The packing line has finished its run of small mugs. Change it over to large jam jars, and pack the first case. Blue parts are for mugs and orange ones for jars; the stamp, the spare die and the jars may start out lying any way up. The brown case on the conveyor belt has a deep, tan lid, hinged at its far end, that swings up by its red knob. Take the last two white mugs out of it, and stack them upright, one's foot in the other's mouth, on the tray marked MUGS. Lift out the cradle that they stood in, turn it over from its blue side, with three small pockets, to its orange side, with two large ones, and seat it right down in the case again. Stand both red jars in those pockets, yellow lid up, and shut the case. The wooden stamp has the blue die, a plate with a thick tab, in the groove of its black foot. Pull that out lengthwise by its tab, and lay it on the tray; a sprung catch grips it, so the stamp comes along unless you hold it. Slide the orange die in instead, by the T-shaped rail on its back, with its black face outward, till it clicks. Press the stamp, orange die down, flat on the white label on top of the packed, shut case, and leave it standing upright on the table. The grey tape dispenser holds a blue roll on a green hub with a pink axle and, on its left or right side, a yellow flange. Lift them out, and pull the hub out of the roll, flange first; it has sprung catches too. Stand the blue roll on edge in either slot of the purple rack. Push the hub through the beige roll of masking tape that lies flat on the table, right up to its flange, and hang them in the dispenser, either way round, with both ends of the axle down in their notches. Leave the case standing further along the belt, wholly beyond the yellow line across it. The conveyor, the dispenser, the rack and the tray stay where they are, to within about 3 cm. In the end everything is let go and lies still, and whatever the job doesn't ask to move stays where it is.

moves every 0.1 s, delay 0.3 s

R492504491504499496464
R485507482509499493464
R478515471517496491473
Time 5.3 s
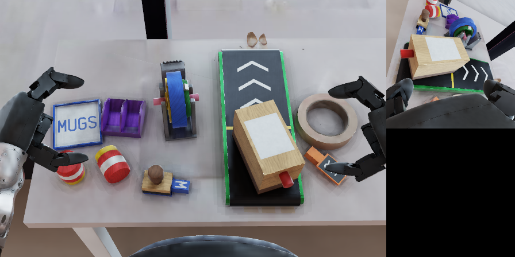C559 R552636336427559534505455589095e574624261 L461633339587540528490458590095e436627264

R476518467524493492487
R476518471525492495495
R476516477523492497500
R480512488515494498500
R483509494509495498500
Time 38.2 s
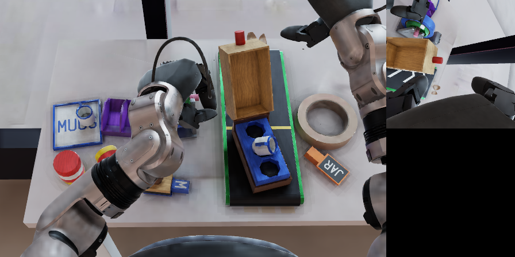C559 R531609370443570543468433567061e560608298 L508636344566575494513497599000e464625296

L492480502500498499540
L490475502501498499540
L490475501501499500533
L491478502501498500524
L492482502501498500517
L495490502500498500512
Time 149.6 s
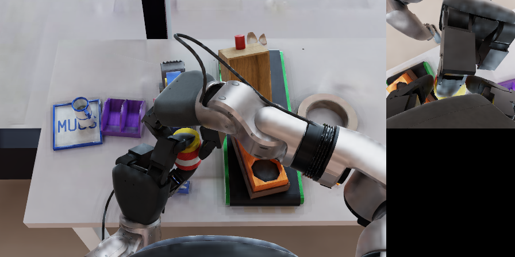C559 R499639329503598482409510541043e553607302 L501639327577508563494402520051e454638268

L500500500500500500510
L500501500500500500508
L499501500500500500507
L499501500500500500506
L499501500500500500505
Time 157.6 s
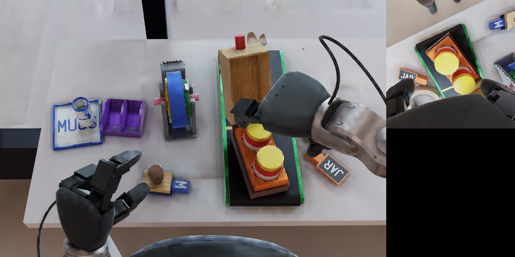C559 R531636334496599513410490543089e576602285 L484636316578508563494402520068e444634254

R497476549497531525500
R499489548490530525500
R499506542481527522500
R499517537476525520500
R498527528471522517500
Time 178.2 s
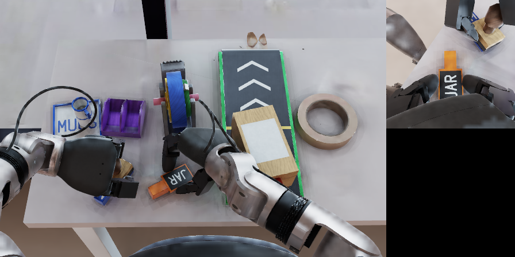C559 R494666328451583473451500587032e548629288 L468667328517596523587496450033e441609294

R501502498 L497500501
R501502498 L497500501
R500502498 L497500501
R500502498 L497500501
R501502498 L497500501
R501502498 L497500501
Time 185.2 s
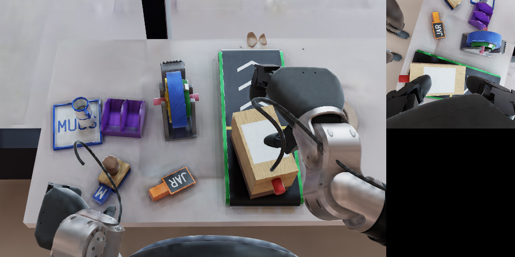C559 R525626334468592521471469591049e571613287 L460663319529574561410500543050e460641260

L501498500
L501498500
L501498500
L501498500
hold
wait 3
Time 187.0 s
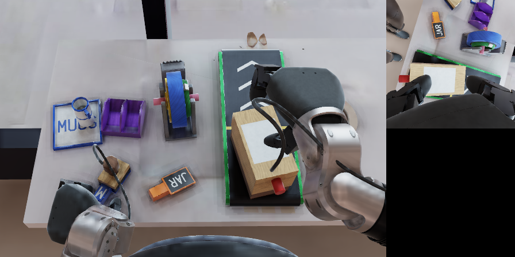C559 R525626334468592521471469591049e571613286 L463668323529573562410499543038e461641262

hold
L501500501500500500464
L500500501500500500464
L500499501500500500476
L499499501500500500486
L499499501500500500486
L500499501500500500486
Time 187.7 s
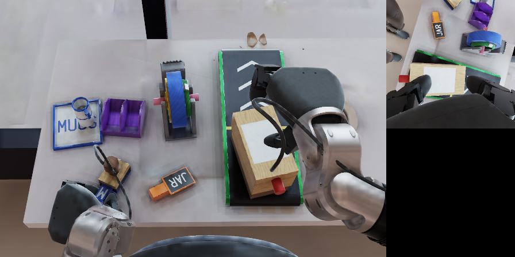C559 R525626334468592521471469591049e571613286 L463668323529573562410499543017e461641262

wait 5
R506491499506503500506 L500489501502502500490
R512482498512506500506 L501479501504503499490
R517477497517509500506 L513465504512512498490
R517477496518510499505 L524457506519519498490
R513483496514508498505 L540456509523525499490
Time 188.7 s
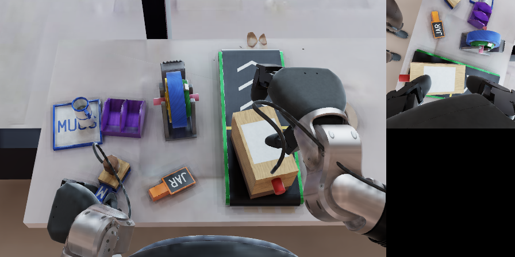C559 R526624334468591525473466590049e571613286 L463666323530573562410499544017e460641262

R509488496511506498505 L552458511525527499490
R504494498506503499505e498506498 L557462514524526501490
R502498499503502499505e497510497 L559464515524525504490
R501498501 L562467516521524507490
R502497502 L562471516518522511490
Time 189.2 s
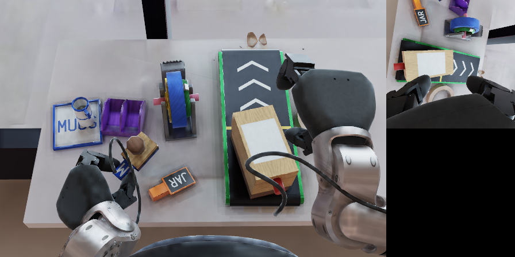C559 R532617332474585546482449584050e573611284 L476649326550553569427483566017e456640264

L560475518513520515490
L557480518509518518490
Re497510496 L547486517504514520490
Re496511496 L539490516500511520490
L526495512497507515490
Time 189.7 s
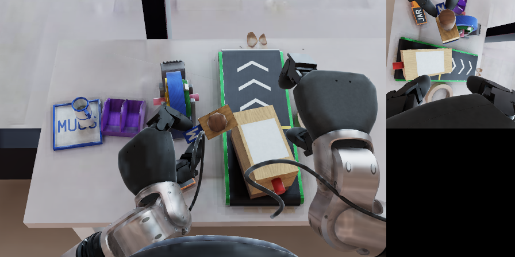C559 R532616332475584548483447583051e573614283 L504633333568540561458454578017e461636279

R501498501 L517498511497503510490
L508501506498501504490
L504500504
hold
L501498501
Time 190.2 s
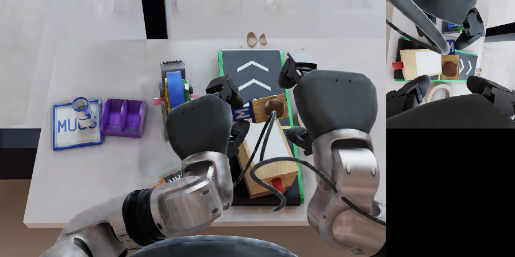C559 R532616332475584549483447583051e572616283 L519629338566554552481446582017e471629293

L501497501
L501497501
L501497501
L501497501
L501497501
L501497501
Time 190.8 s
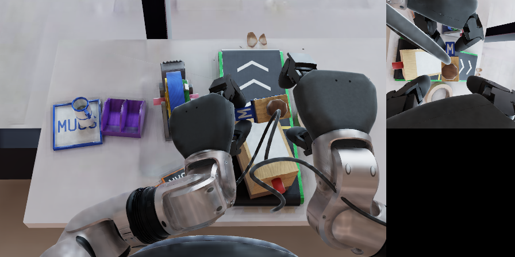C559 R532616332475584549483447583051e572616283 L520629339566556551481446582017e472628293

L500498501
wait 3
R499505503500498502500
R498510507500497504500
R496516510499497504500
R495517513
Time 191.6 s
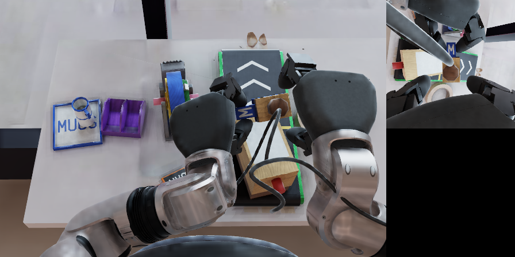C559 R532617332475584549483447583051e571617282 L520629339566555551481446582017e472628294

R494519513
R494520513
R495515510
R495512506
R496508503
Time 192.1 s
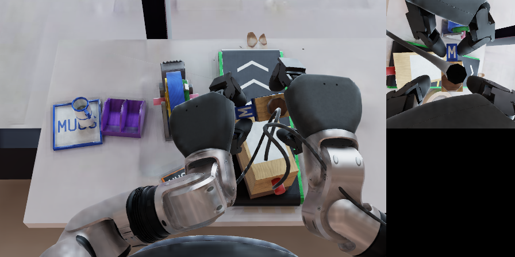C559 R530624337471583548483447583051e569622280 L520629339566555551481446582017e472628294

R497507502
R498505501
R498502500
hold
hold
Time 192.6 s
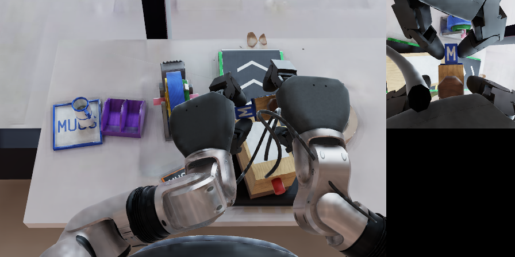C559 R529629340472583548483447583051e567624280 L520629339566555551481446582017e472628294

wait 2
R499500500500499501460
R499500500500499501460
R499499500501499500460
R499500499500500500471
R500500499500500500471
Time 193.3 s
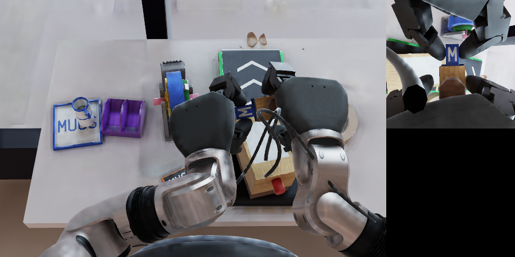C559 R529629340471583548483447583039e567624279 L520629339566555551481446582017e472628294

R500500499500500500471
hold
hold
hold
hold
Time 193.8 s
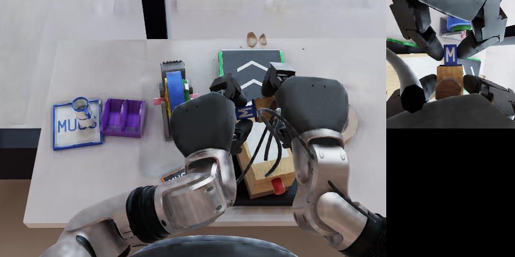C559 R529629340471583548483446583033e567624279 L520629339566555551481447582017e472628294

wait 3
L498500500
L497500500
L497500500
L489500498
L482500497
R502501501 L473501495
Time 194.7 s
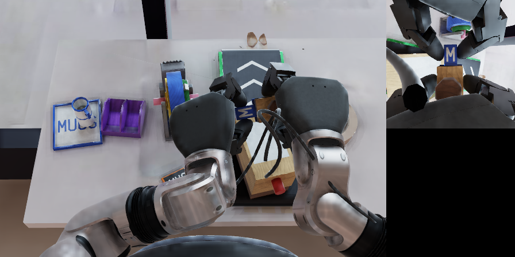C559 R529629340471583548483446582033e567625279 L520629339566555551481446582017e471628293

R504502502 L467502494
R504501502 L466501494501496500490
R502500501 L470500493502495498490
L466501497505486494490
R501499501 L461504500507478490490
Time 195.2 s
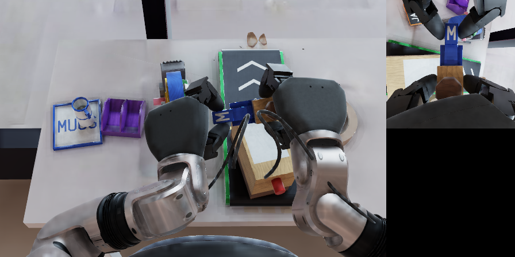C559 R528629339470583547482446583033e567625279 L510630337566555552481446582017e463630291

R501498502 L450504506510471487490
R500498502 L440504510511469486490e494514469
R500497502 L433506512509470485490e493510472
R500497502 L433508512508472482490
R500497502 L433511511505473480490
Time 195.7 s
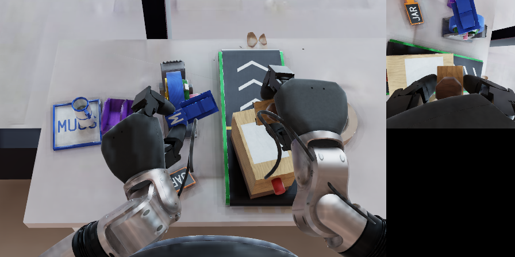C559 R529630339471584547483448583033e567625279 L492631338553542574452443567017e458636280

R500497502 L433513512504474480490
R500497502 L434517512500476478490
R500497502 L434521512497477477490
R500497502 L439527511490479475490
R500497501 L444532511484481474490
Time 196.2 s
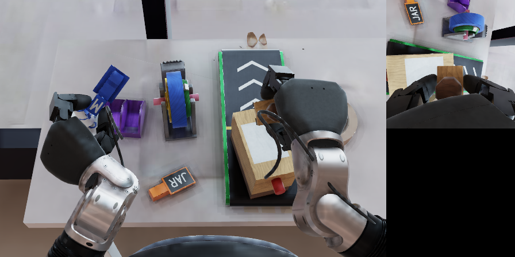C559 R529630339471584547483448583033e567625279 L461634345522524595416455531017e457638273

R500498501 L464540508474487477490
R500498501 L483544505468492480490
R500498501 L503544500467497486490
R500498501 L513544497468500491490
R500498501 L517538496476503495490
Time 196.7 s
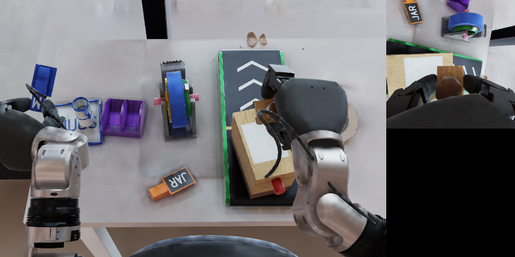C559 R529630339471583547483447583033e567625279 L437644351502539592401487507017e458635282

R500498501 L515534496483503498490
L511524498491503499490
L507516501496503500490
L504507501
L504503502
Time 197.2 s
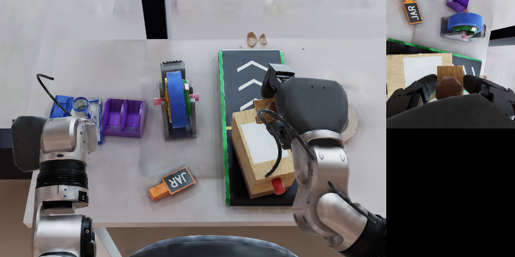C559 R529629339471583548483447583033e567625279 L441660351505569572400500507017e461629291

L503500502
L503500502
L503499502
L503500502
L503499502
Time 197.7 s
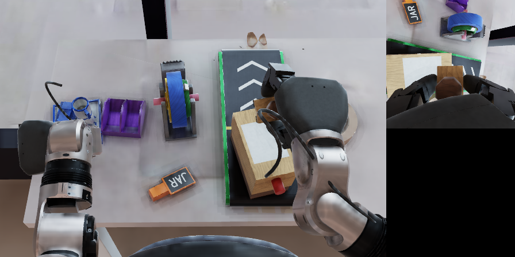C559 R529629340471583548483446583033e567625279 L441663351506571570400500508017e462629292

L503499502
L503499502
L503499502
L503499502
L503499502
L503499502
L502499502
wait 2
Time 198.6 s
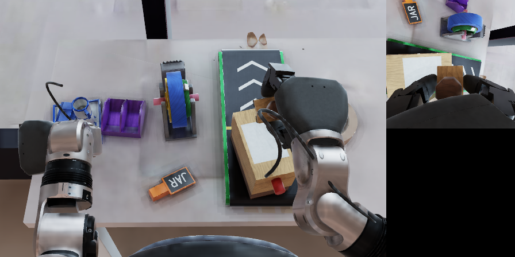C559 R529629340471583548483446583033e567625279 L442663351506571570400500509017e462629292

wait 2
L499502499501500500490
L498504499
L498506499
L498508499
L499507498
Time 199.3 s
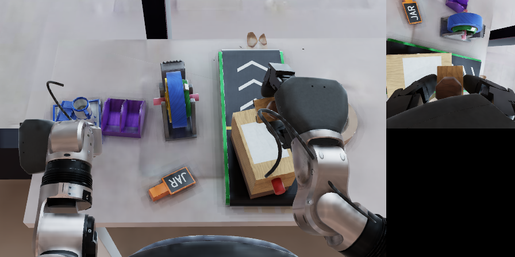C559 R529629340471583548483446583033e567625279 L442663351507571570400499510017e461629291

L499505498
L499502498
L499503498
L499502498
L499502498
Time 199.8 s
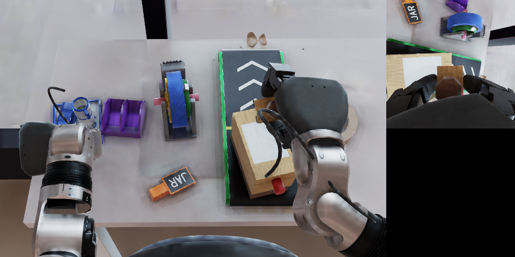C559 R529629340471583548483446583033e567625279 L442665351507570571400500510017e461629291

L499502498
L499502498
L499502498
L499502498
L499501498
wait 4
L499501500501499501524
L499500500501499501524
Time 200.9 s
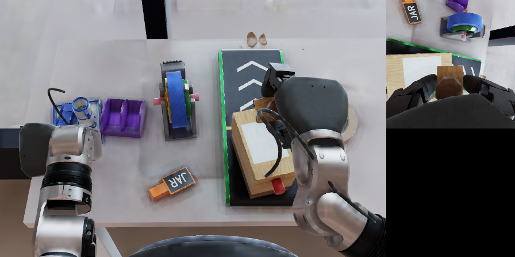C559 R529629340471583548483446583033e567625279 L441665351507570571400500510017e461629291

L499500500500500501520
L500501499499500500513
L501501499499500500510
L501501500500500500508
L501501500500500500506
L500501500500500500505
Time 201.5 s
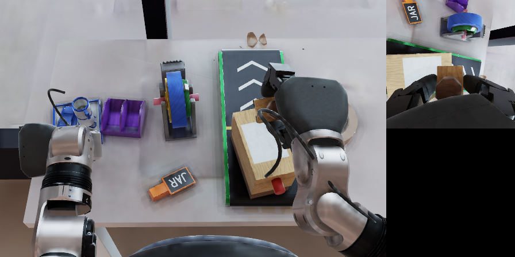C559 R529629340471583548483446583033e567625279 L441665351506570571400499509030e461629291

L500501500500500500505
L501501500500500500505
L501500500500500500505
L500501499500500500505
L500501499500500500505
L501500500500500500505
L500496496500500500505
L500491491500500500505
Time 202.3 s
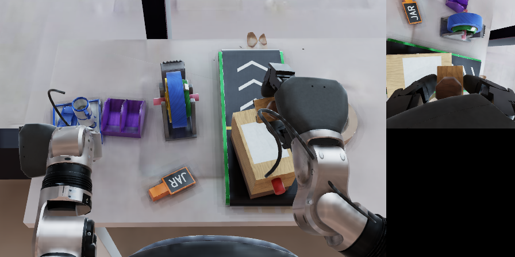C559 R529629340471583548483446583033e567625279 L441665351506570571400499509032e461630290

L502488487502505504500
L503486487504510507500
L509486487507519513500
L515487488509525517500
L522489489510530520500
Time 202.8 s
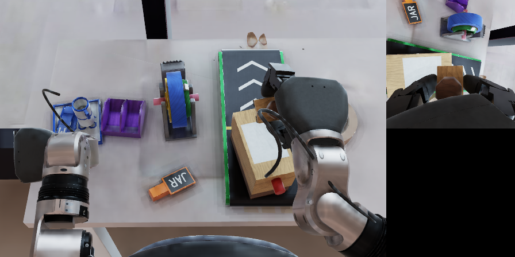C559 R529629340471583548483446583033e567625279 L440663347505570572401495512032e459632286

L524489491511531521500
L525493491510531521500
L527495491509532520500
L527497491508532521500
L527498491508531521500
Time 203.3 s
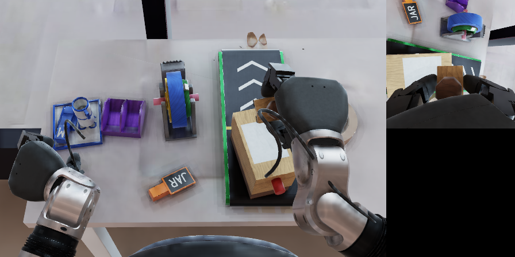C559 R529629340471583548483446583033e567625279 L446660340515564575418466546033e450636271

L526500491507531520500
L525501490507531520500
L521501490506531521500
L522503489505531521500
L520502491505531521500
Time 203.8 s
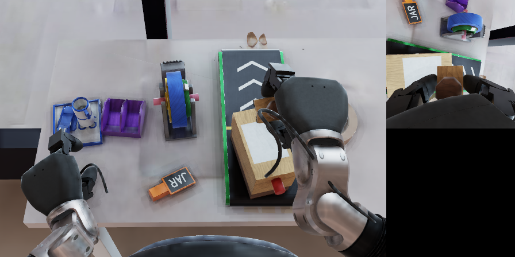C559 R529629340471583548483446583033e567625279 L458659335532562571462439570033e441631265

L520502492505531520500
L518502492504530520500
L517502492503529520500
L516502493503529519500
L515502493503529519500
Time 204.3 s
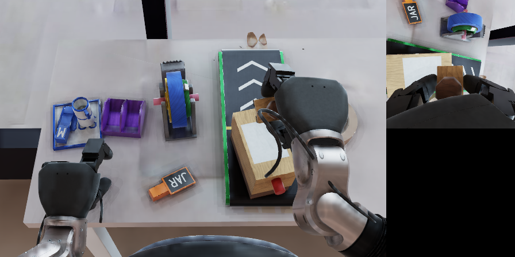C559 R529629340471583548483446583033e567625279 L468659330544568559517430569033e435625267

L514503493503530518500
L514503493502530519500
L513503494502531519500
L512503494502532519500
L510502495502533518500
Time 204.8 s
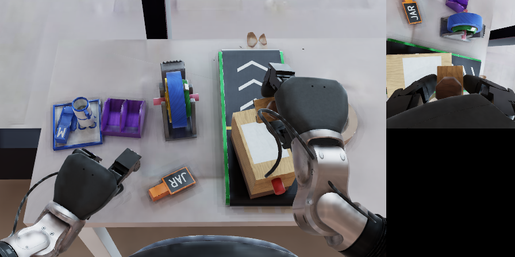C559 R529629340471583548483446583033e567625279 L476660326548578541563437545033e432619273

L508502496502532518500
L507502496502532517500
L507501497503533516500
L506500498503533516500
L504500498504533516500
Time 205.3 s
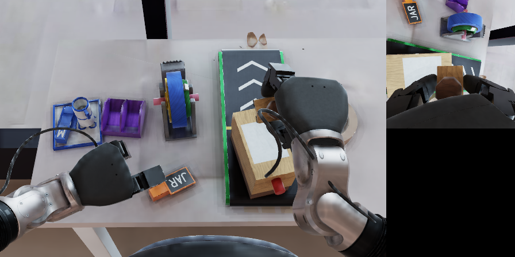C559 R529629340471583548483446583033e567625279 L482660322542588523590457501033e434613282

L503500499504533514500
L502500500504533513500
L500501502505531512500
L498501503506529511500
L497501505506524509500
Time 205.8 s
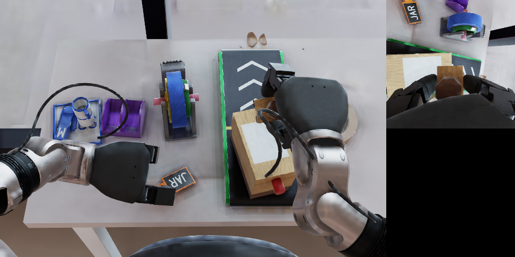C559 R529629340471583548483446583033e567625279 L485660320530595509583479449033e440608293

L499501506506521507500
L498502507505514504500
L499502507504510502500
L500500507503504501500
L501497508503501500500e505495504
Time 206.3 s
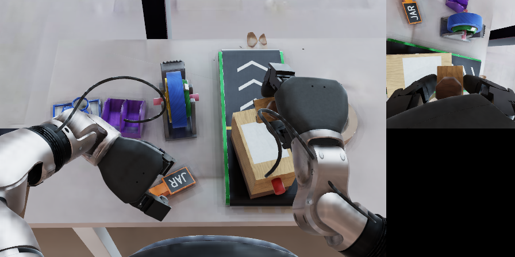C559 R529629340471583548483446583033e567625279 L484662319519598505556494417033e448606300

L502495507502499499500
L503495507502498497500
L504496506501497497500
L504495507502497497500
L503495507501497497500
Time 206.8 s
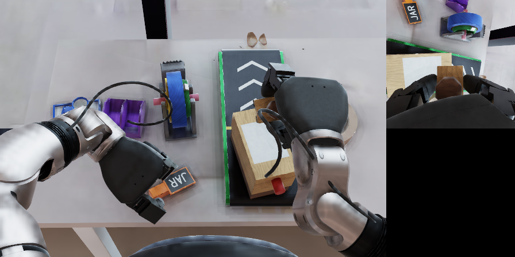C559 R529629340471583548483446583033e567625279 L483663320516599506548498412033e451606302

L503495507501497497500
L504495507501497497500
L504496506502497498500
L504496506502497498500
L504496506501497498500
